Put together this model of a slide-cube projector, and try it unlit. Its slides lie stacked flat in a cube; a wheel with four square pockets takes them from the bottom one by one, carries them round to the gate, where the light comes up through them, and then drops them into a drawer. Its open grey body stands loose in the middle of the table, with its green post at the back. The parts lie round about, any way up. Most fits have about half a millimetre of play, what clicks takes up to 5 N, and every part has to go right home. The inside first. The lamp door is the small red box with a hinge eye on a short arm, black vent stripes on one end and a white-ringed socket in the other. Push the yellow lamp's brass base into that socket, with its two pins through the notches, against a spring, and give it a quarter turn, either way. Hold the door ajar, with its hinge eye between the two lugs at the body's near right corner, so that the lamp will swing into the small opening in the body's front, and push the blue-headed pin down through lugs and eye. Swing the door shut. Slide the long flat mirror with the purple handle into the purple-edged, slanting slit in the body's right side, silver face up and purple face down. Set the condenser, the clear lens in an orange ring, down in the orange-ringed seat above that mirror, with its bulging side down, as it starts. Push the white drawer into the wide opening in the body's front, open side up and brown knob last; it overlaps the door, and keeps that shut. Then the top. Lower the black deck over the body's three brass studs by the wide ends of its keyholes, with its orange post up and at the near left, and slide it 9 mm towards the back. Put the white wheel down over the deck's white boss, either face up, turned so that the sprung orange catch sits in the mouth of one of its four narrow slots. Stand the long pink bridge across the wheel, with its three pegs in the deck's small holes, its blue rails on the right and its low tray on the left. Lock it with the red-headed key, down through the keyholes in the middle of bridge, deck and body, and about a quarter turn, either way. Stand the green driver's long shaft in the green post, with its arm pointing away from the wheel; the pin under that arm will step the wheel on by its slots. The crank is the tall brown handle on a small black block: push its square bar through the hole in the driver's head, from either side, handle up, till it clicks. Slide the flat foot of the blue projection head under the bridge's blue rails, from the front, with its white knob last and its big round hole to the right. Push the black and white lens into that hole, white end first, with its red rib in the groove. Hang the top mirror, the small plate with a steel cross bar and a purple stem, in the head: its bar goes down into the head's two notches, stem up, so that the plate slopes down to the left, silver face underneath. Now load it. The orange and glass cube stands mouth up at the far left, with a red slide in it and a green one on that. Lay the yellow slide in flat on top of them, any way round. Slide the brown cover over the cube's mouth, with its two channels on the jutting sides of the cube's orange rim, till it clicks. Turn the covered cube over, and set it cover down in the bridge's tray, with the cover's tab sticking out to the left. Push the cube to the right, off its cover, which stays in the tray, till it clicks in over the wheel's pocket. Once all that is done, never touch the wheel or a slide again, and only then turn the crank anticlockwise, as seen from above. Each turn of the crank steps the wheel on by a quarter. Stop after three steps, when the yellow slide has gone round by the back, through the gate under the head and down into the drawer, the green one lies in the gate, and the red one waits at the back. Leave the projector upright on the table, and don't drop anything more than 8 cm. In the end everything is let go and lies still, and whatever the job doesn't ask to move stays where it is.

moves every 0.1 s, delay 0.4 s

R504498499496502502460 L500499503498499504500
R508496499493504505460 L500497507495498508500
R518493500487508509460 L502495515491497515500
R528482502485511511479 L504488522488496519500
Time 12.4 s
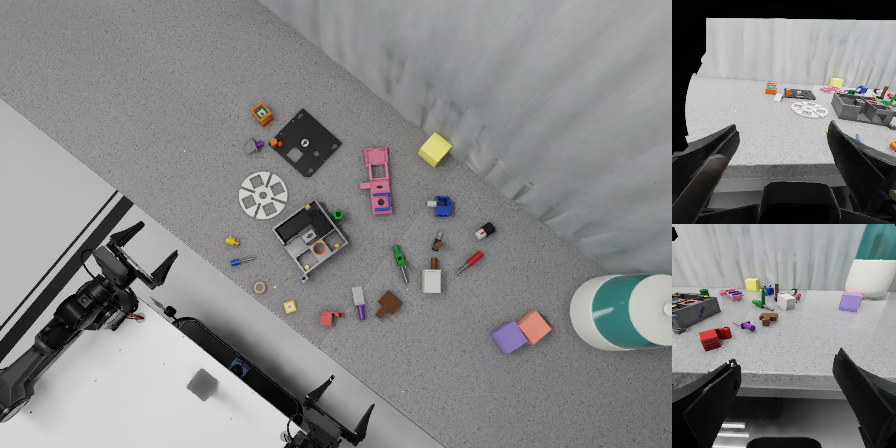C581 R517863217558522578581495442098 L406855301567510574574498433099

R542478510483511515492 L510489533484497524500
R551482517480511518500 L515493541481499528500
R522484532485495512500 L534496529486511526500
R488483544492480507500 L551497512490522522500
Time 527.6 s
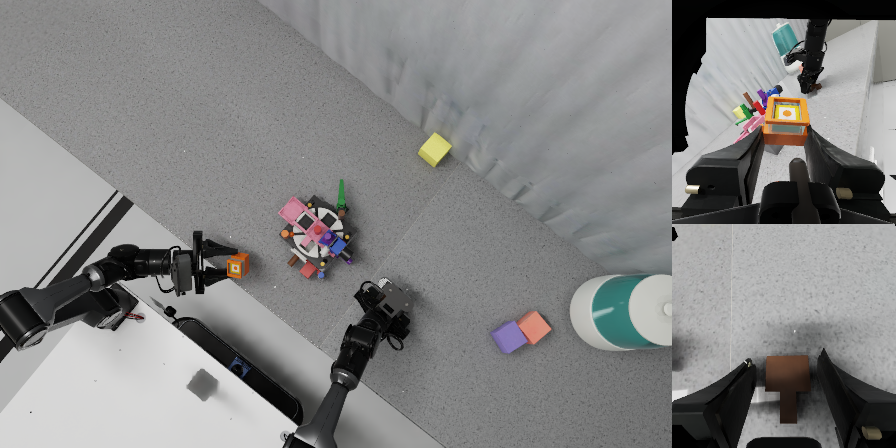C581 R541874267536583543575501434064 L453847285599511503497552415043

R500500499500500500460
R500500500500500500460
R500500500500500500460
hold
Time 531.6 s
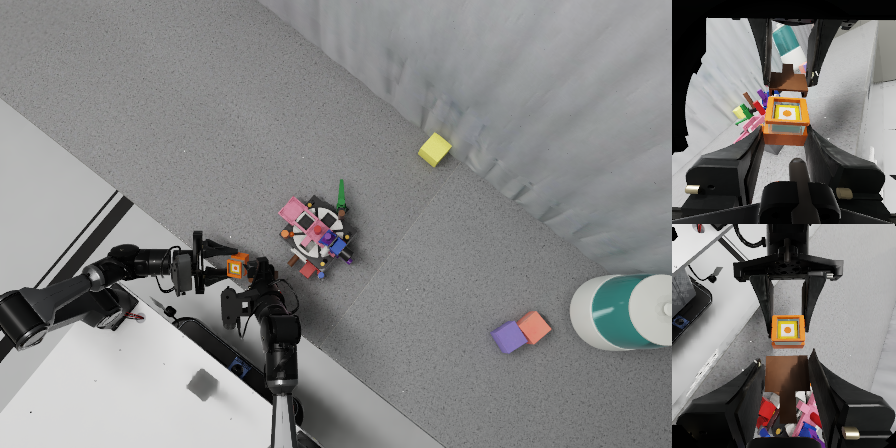C581 R458841281464579549502449586045 L453847285599511503497552415043

hold
R499501500
R497501500500499501490
R496501501
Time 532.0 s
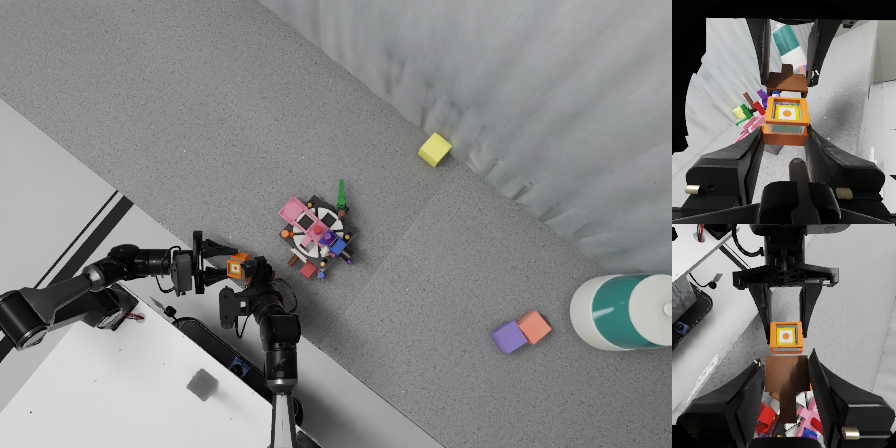C581 R457840281462579549503449586045 L453847285599511503497552415043

R495502501
R496502501
R497501501
hold
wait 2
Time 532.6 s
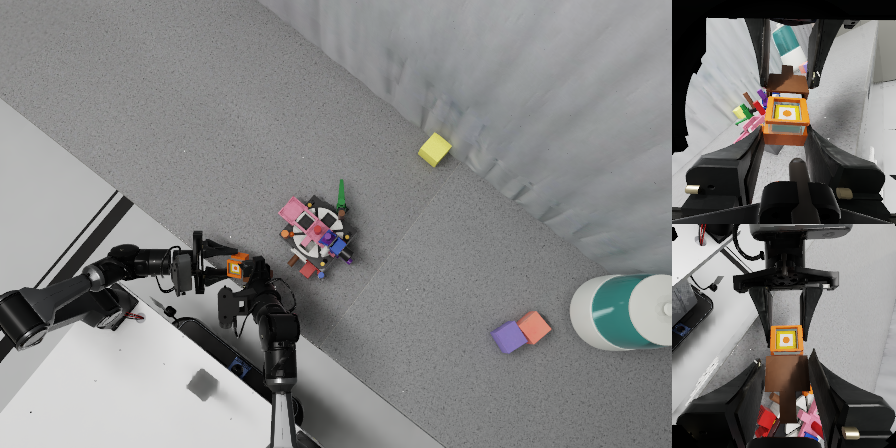C581 R456841281461578548503449586045 L453847285599511503497552415043

hold
R499501501500501501490
R498501501
R497502501
R497502500
R497502500
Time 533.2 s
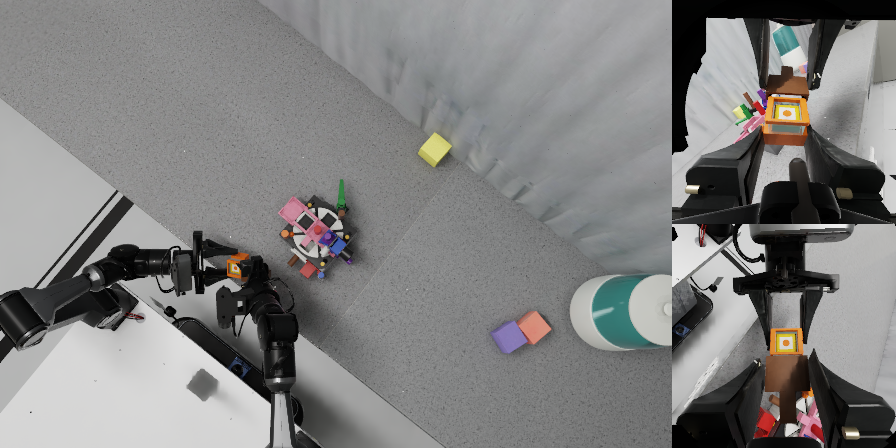C581 R455841281461578548503448586045 L453847285599511503497552415043

R496502500
R496502500
R495503500
R496503500
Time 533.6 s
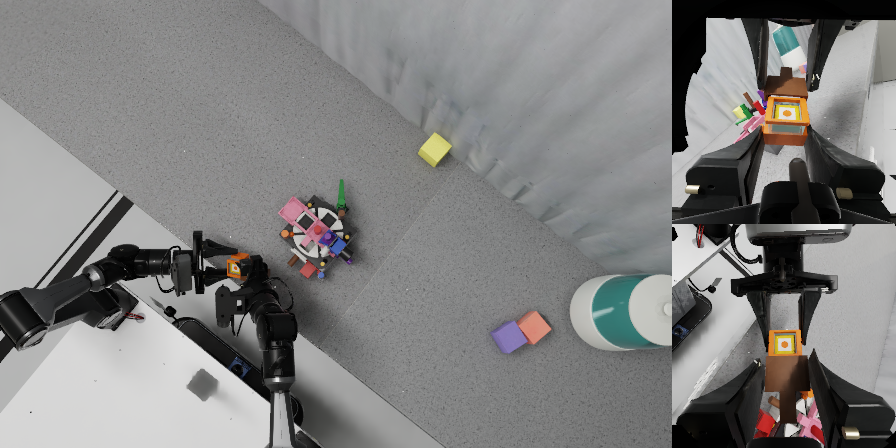C581 R455841281461578549504448586045 L453847285599511503497552415043

R496502499
R496502499
R496502499
R496502499
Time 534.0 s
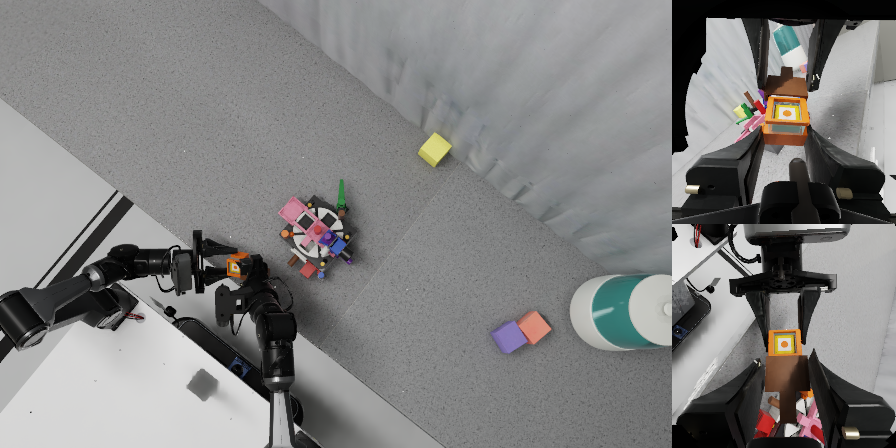C581 R455841282461578549504448585045 L452847285599512504497552415043

R496502499
R496502499
R497502499
R497502499
R497501499
R497501499
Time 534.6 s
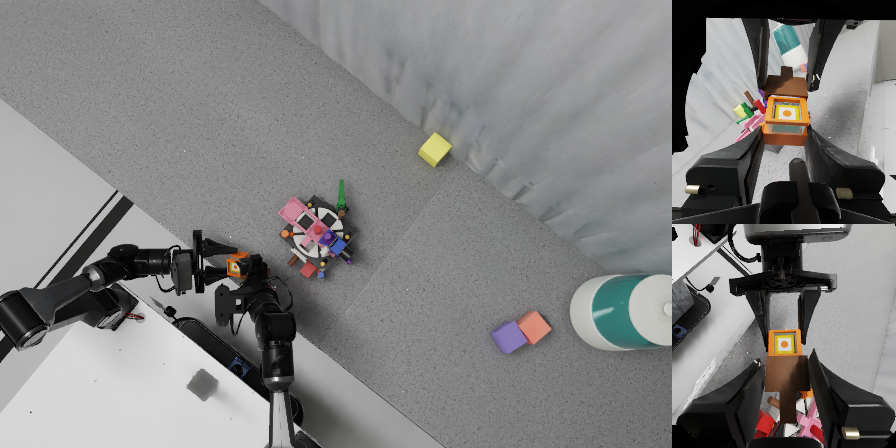C581 R455841282462578549504448585045 L452847285599512504497552415043

R497501499
R497501499
R497501499
R497501499
R498501499
R498501499
R498501499
R498500499
R498500499
R498500499
R498500499
R498500499
R498500499
R500500498
R503499498
R504499498
R505499497
R506499497
R506498497
R506499497
R506499497
R506499497
R506499497
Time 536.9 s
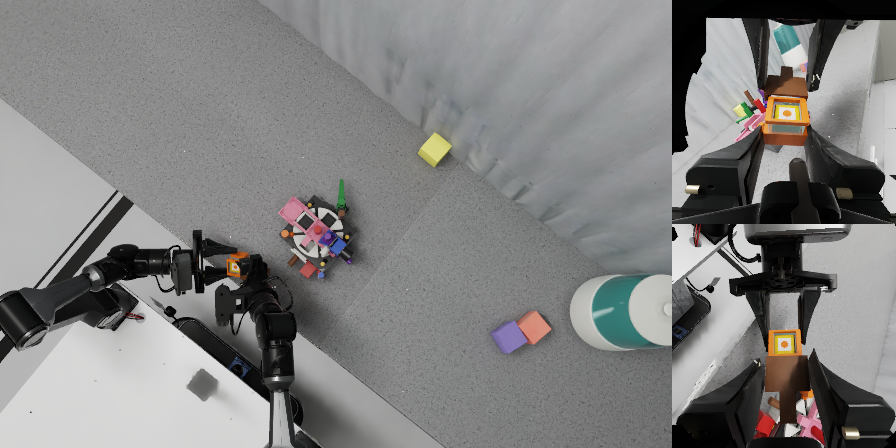C581 R455841282461578549504448585045 L452847285599512504497552415043

R506499497
R505499498
R505499499
R505500500 L499501502
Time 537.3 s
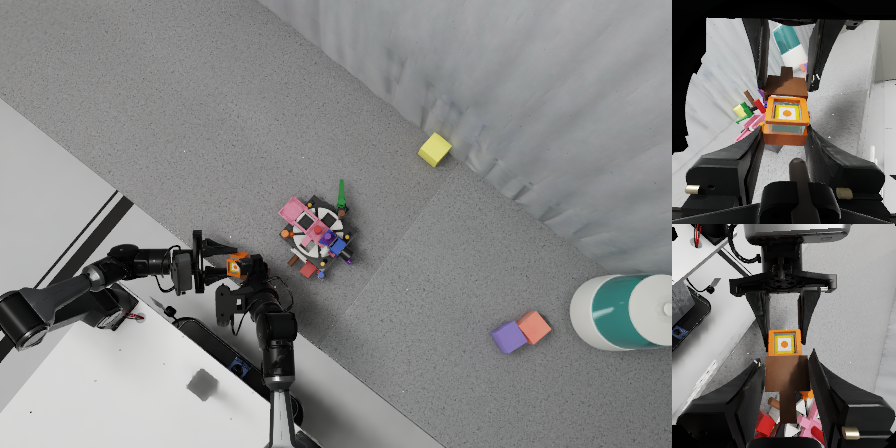C581 R455841282460578549504448585045 L452847285599512504497552415043

R504500501 L499502502
R504500501 L499502502
R504500501 L499502502
R504500501 L499502502
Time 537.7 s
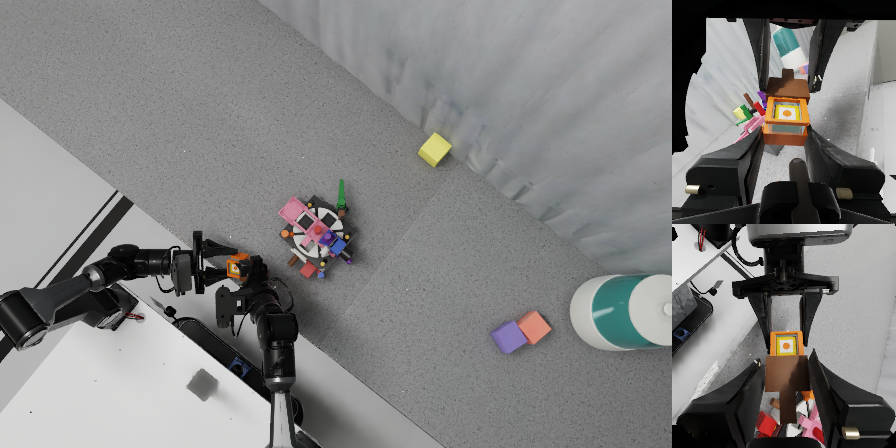C581 R454841281459578548504449586045 L453847285599511503497552415043

R504500501 L499502502
R503500501 L499502501
R503500501 L499502501
R503500501 L499502501
R503500501
R502500501
hold
R498499500
R497498500
R497498500
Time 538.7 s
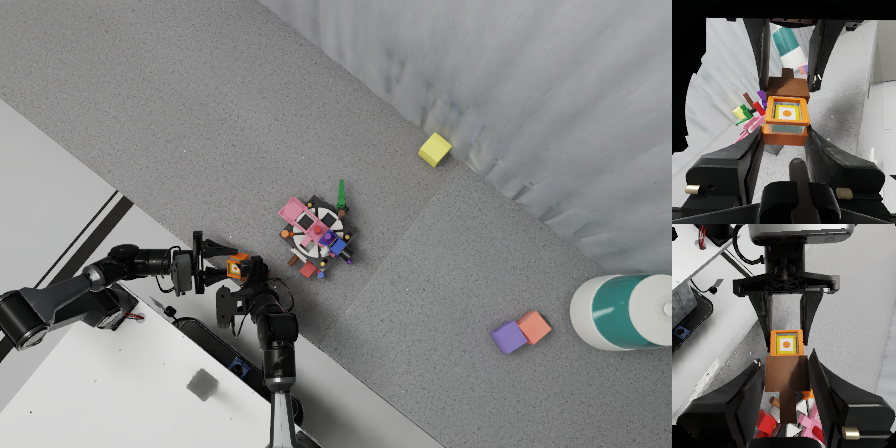C581 R456841281461578548503449586045 L453847285599511503497552415043

R497498500
R497498500500500502490
R497498500
R498498500
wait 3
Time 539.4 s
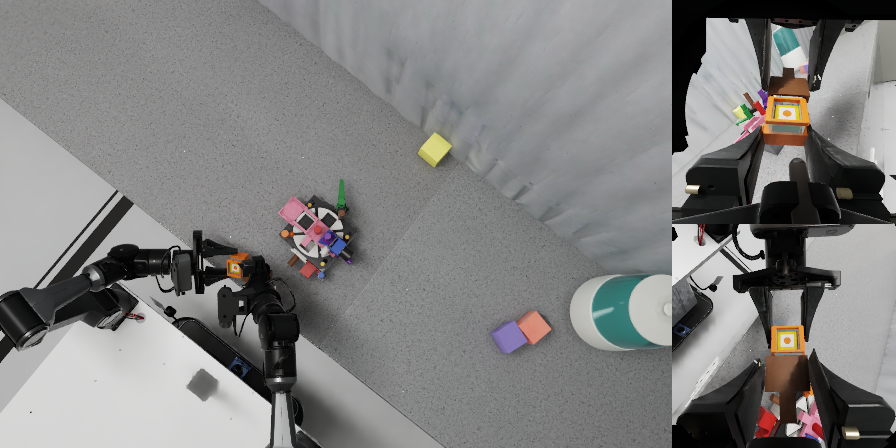C581 R456841281461578548504449586045 L453847285599511503497552415043

hold
hold
hold
hold
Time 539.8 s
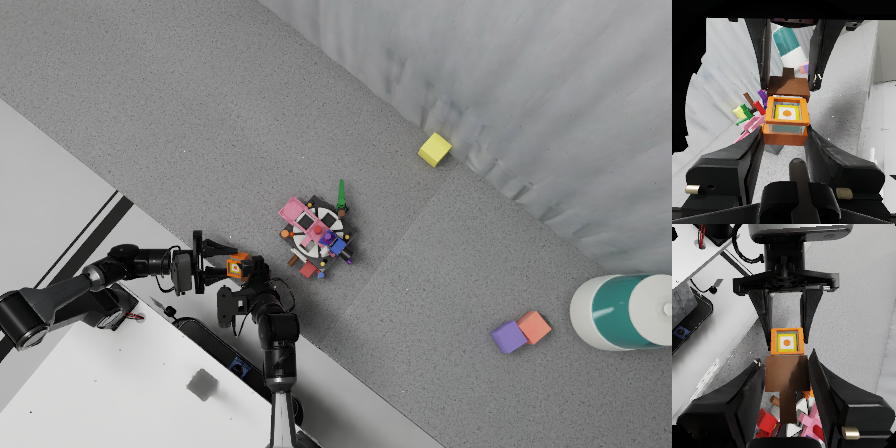C581 R455841281460578548504449586045 L453847285599511503497552415043

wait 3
R499499501500500499490
R498499501
R497499501
R496502501
R496503501
R496504501
R496504502
R495504502
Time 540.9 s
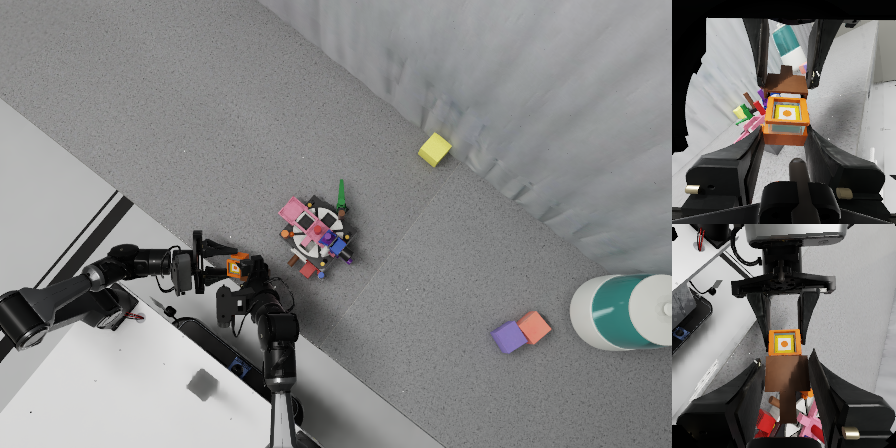C581 R455840281460577549504448586045 L452847285599511503497552415043

R496504502
R497504502
R497504502
R497504502
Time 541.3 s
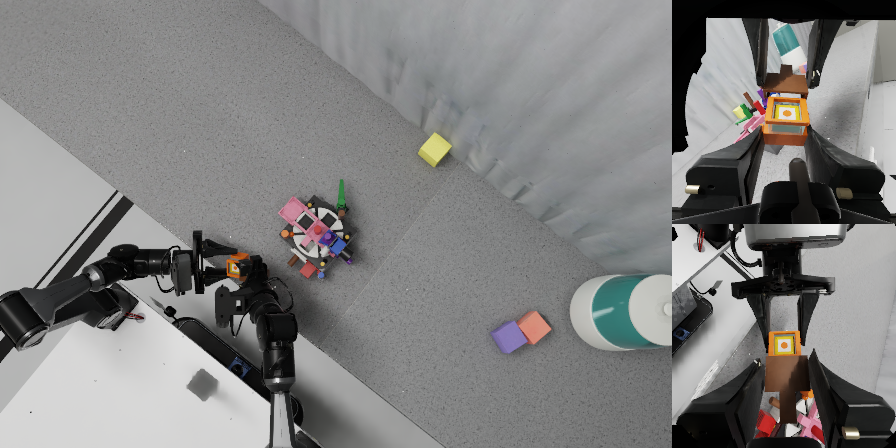C581 R454840281460578549504449586045 L452847285599511503497552415043

R497503502
R497503502
R498503501
R498502501
R498502500 L501498499
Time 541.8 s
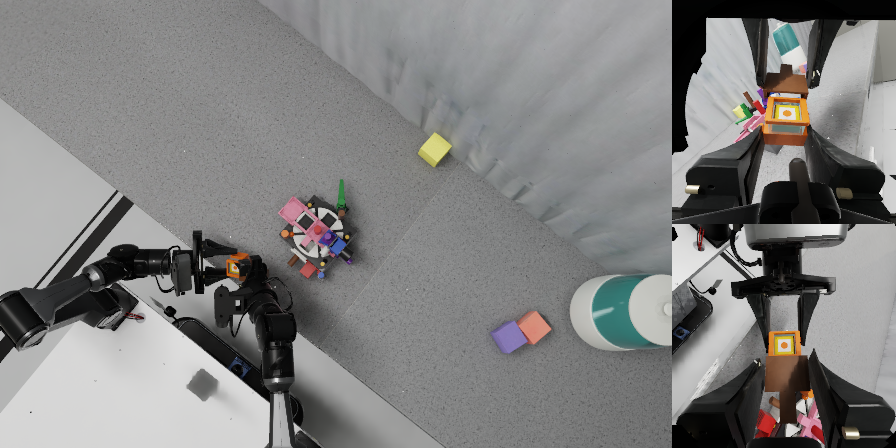C581 R454840281461578549504449586045 L452847285599512503497552415043

R498501500 L501498499
R498501500 L501498499
L501498499
L501498499
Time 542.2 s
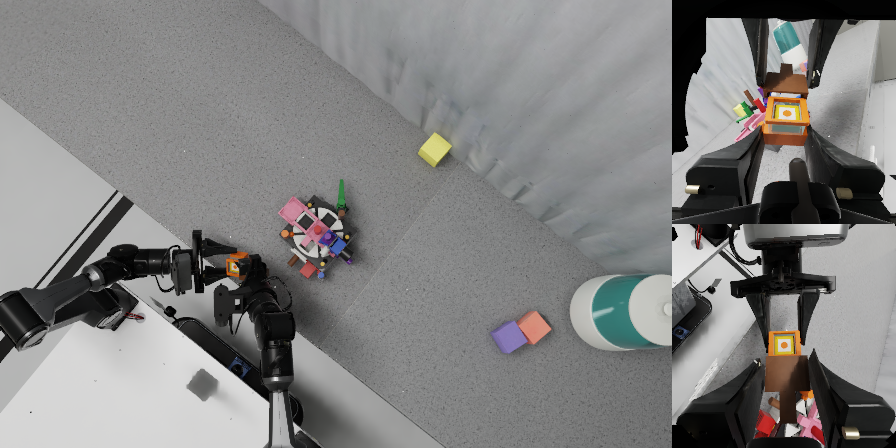C581 R454840282461578549504449586045 L452848286599512504497552415043

L501498499
L501498499
L501498499
R501500499 L501498499
R503500499 L501498499
R505499498 L501498499
R506499498501500500490 L501498499
R506499498
R506499498
R506498498
R506498498
R505498498
R505498498
R505498498
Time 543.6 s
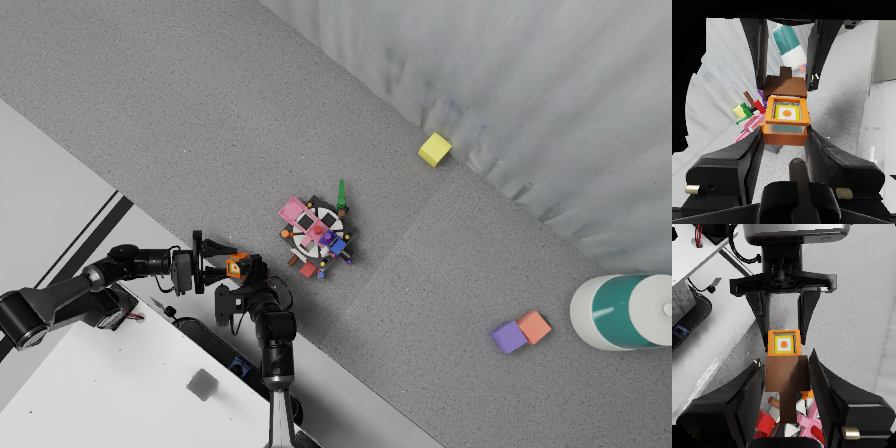C581 R455841282461578549504449586046 L452847285599512503497552415043

R505498498
R503498498
R502498498 L499502501
R502498499 L499503501
R502499500 L499503501
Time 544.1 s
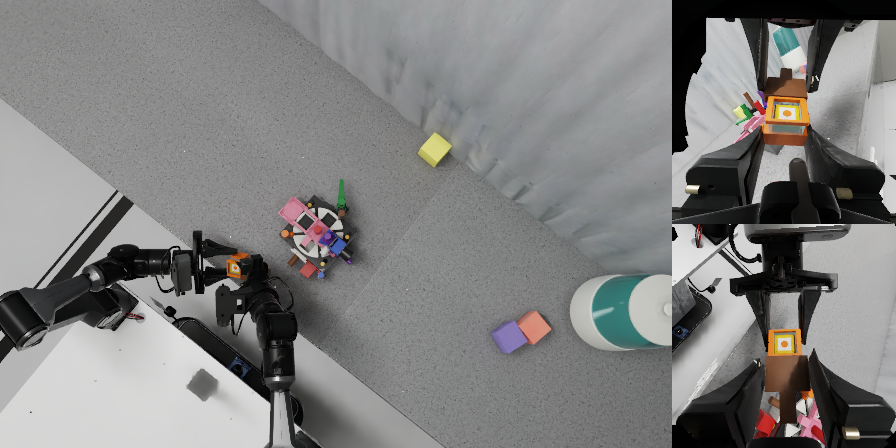C581 R455841282461578549504448586046 L453847285599511503497553415043

R502499500 L499503501
L499503501
L499503501
L499503501
L499503501
L499503501
L499502501
L499502501
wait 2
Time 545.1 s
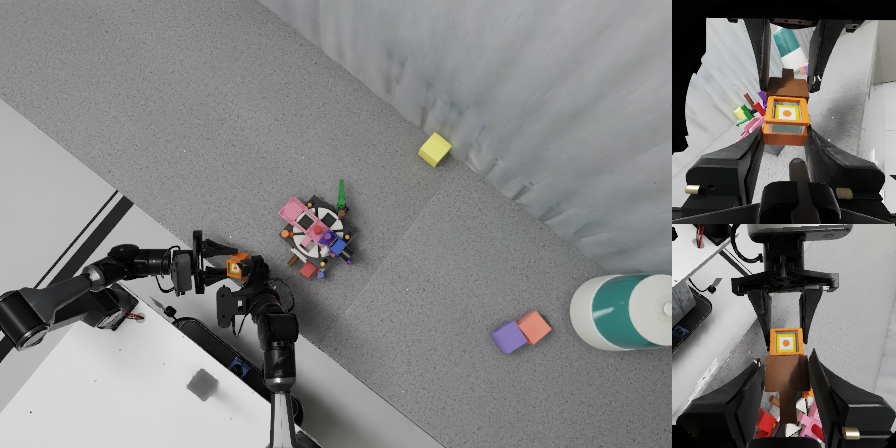C581 R455841281461578549504448586046 L453847285599511503497552415043

R500499500
R499498500
hold
hold
hold
R500498501
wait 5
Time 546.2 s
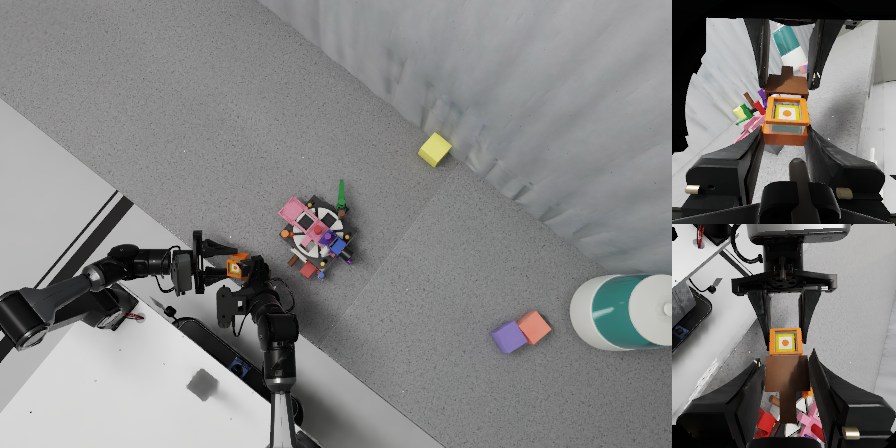C581 R455840281460578549504448585046 L452847285599511503497552415043

R499501500
R499502499
R499502499
hold
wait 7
